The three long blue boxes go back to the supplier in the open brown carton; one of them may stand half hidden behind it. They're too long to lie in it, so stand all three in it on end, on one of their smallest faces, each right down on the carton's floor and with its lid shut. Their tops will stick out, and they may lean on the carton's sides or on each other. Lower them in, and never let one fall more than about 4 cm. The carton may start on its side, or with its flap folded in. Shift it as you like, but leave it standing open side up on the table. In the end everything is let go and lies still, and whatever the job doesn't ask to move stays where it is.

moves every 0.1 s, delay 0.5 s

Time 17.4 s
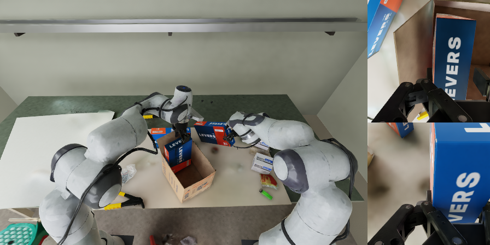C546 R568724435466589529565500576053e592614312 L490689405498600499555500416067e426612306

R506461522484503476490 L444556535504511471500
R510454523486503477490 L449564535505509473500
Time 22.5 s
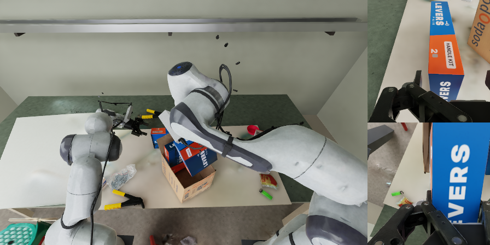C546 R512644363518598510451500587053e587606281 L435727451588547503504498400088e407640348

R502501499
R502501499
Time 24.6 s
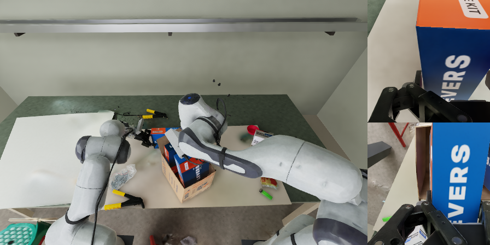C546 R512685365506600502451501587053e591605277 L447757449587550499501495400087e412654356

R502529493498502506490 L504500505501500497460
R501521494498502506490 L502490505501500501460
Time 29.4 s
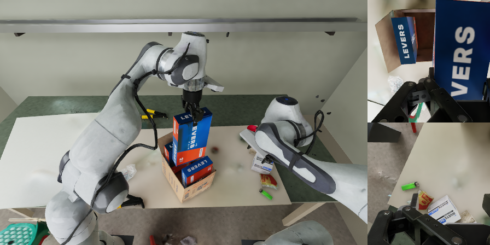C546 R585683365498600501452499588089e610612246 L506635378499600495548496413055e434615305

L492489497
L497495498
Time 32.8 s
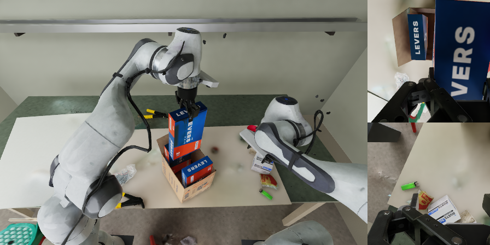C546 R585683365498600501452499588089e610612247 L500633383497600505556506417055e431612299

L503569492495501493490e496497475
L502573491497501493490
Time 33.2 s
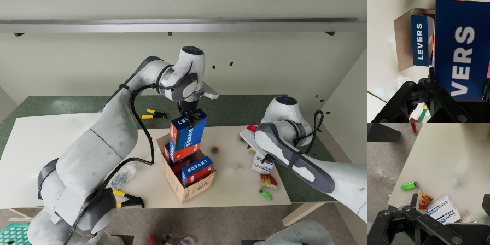C546 R585683365498600501452499588089e610612247 L501650383495600508557510418055e429610289

L490575494504498497490e531513452
L490575496504497498490
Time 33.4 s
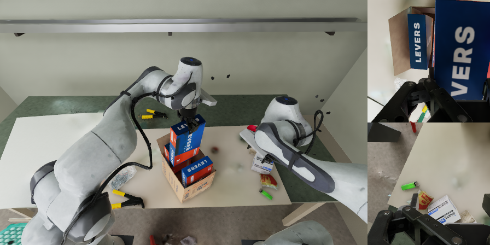C546 R585683365498600500452499588089e610612247 L501657382498600506556506418055e428609287

L489575499505497499490
L490567502504497499490e524512481
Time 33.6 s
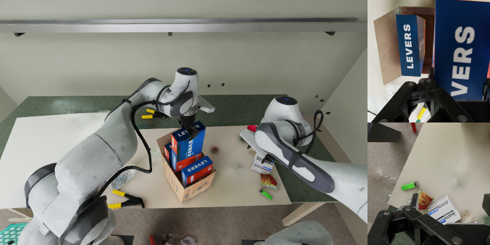C546 R585683365498600500452499588089e610612247 L501667381502600504555502417055e428609284

L493559502502497499490e522511490
L494546503501497499490
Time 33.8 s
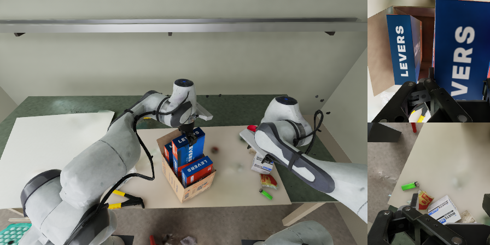C546 R585683365499600500452499588089e610612247 L501678380505600503554500416055e431610279

L493535505501497499490
L494526506501497499490
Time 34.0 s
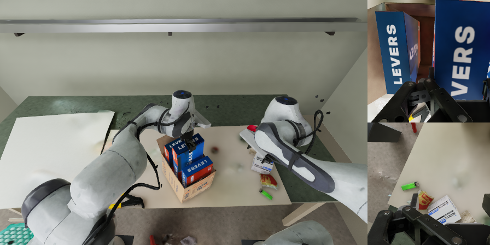C546 R585683365499600500452499588089e610612247 L500691379504600506555503416055e435612273

L495522506501497498490e513507497
L495517505500497498514e513507496
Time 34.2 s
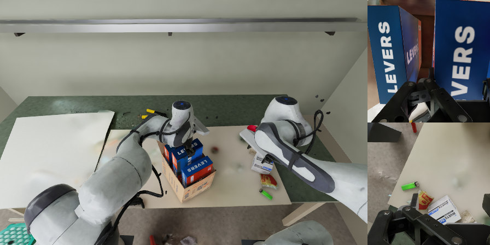C546 R585683365499600500452499588089e610612247 L500700378505600506555503416055e438613272

L495514504501497498513
L493510504501497499513
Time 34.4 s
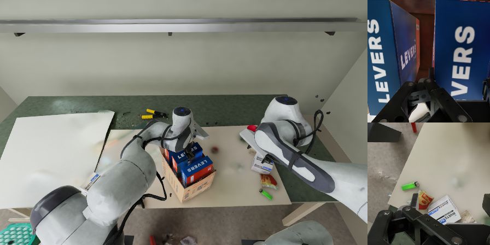C546 R585683365499600500452499588089e610612247 L500705379504600507555504416055e439614272

L493509504501497499508
L490504499499497500500
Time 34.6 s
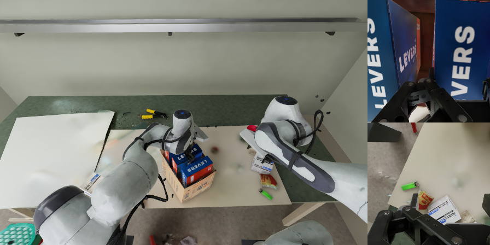C546 R585683365499600500452499588089e610612247 L500707379504600506555503416055e440615272

L487499496498497500500
L485483494498497500500
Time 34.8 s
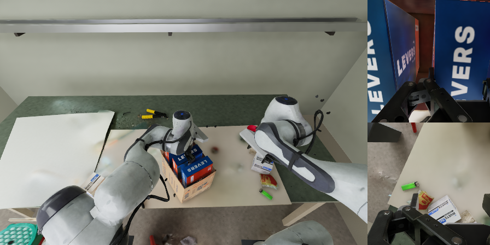C546 R585683365499600500452499588089e610612247 L501707379505600507555503416063e442615272

L486468491498498500500e500503483
L480461489498498501512e498503478
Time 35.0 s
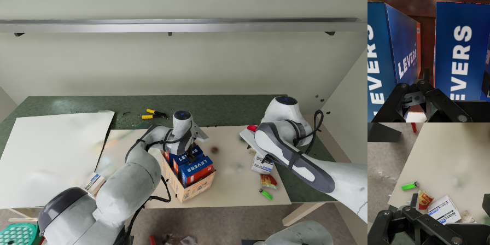C546 R585683365499600500452499588089e610612247 L502705381506599509555504416067e442616271

L473460488498498501512
L454471485498498501520
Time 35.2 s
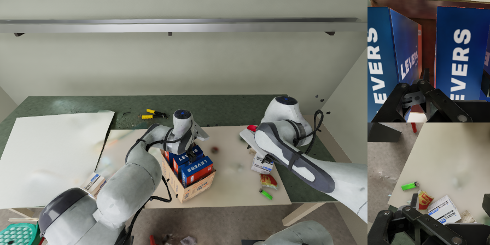C546 R585683365499600500452499588089e610612247 L501704381506599509555504417067e442616271

L439481483497499501510
L429496481497499500509
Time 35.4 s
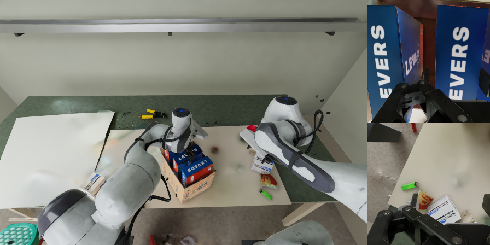C546 R585683365499600500452499588089e610612247 L500700381506599509556504417067e442616270

L426508480497498500500e501512464
L438517481497498500500e506514468
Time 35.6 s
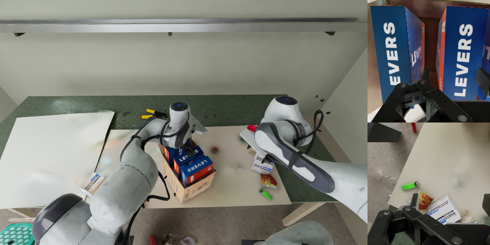C546 R585683365499600500452499588089e610612247 L496689381506599510556505417079e441616266

L451519482498498500500
L470519484498497501500
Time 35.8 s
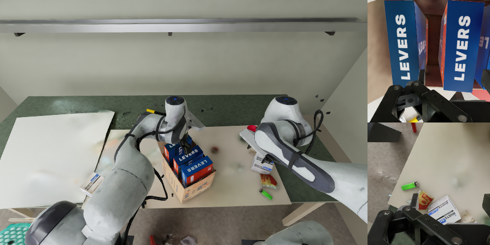C546 R585683365499600500452499588089e610612247 L491684381505599510555505417088e440616264

L482518486498497500500
L490517488497498500500
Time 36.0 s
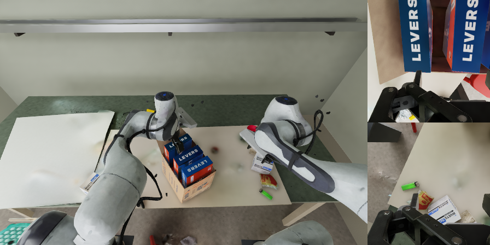C546 R585683365499600500452499588089e610612247 L480681380506599509555505417088e439617260

L492517489497498499500
L493517490496498499500
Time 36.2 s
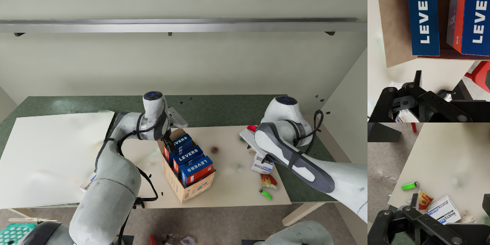C546 R585683365499600500452499588089e610612247 L473682379506599509555504416088e440618257

L493517490496498498500
L494514492497498498500
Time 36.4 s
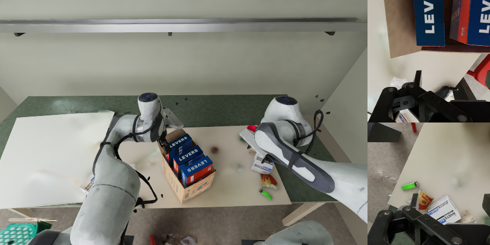C546 R585683365499600500452499588089e610612247 L470682378505599510555506417088e441619255

L496509494
L499504497
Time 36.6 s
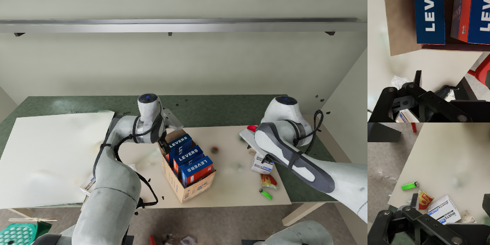C546 R585683365499600500452499588089e610612247 L470682378504599510555506417088e441620254

hold
L501499502
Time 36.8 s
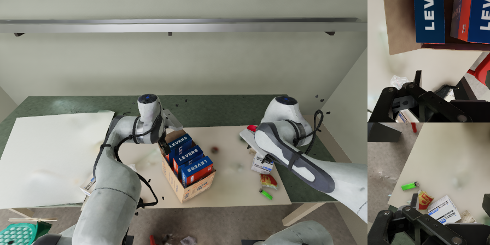C546 R585683365499600500452499588089e610612247 L469684376505600508556504417088e441620254

L501499503
L500499503
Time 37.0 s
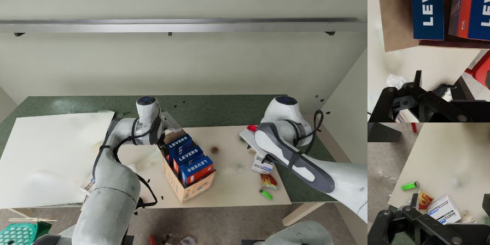C546 R585683365499600500452499588089e610612247 L468686375505600507557503418088e441620253

L500499503
hold
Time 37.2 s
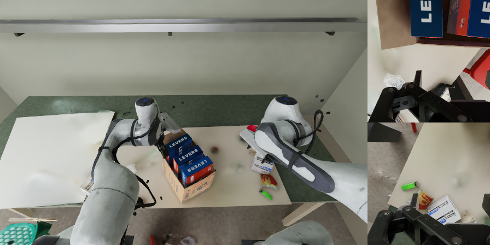C546 R585683365499600500452499588089e610612247 L468686375506600506557502418088e441620253

hold
hold
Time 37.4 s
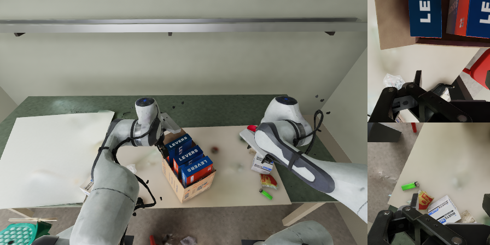C546 R585683365499600500452499588089e610612247 L468686375506600507557502418088e441620253

hold
hold
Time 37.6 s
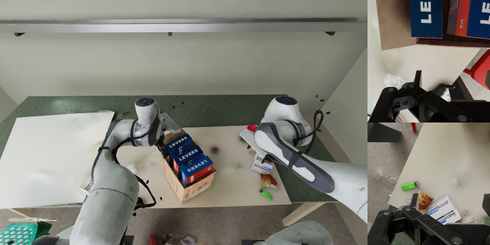C546 R585683365499600500452499588089e610612247 L468686375506600507557503418088e441620253

hold
hold
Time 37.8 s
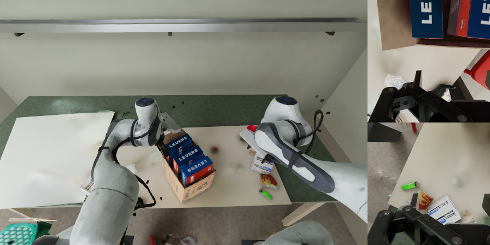C546 R585683365499600500452499588089e610612247 L468686375506600508557503418088e441620253

hold
hold
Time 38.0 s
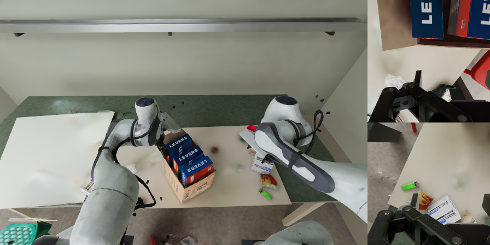C546 R585683365499600500452499588089e610612247 L468686375506600508557503418088e441620253

hold
hold
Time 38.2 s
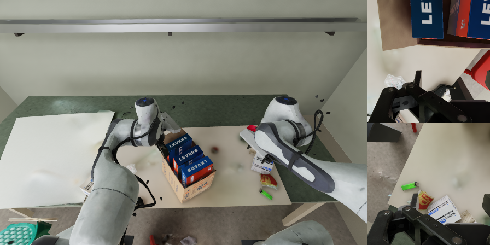C546 R585683365499600500452499588089e610612247 L468686375506600508557503418088e441620253

hold
hold
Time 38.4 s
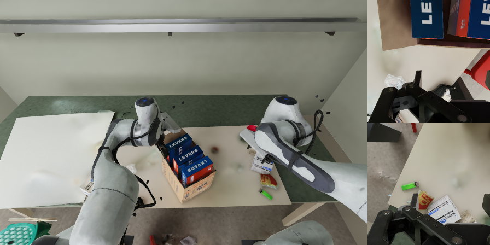C546 R585683365499600500452499588089e610612247 L468686375506600508557503418088e441620253

hold
hold
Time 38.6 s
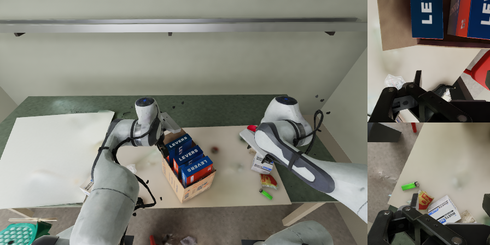C546 R585683365499600500452499588089e610612247 L468686375506600508557503418088e441620253

done
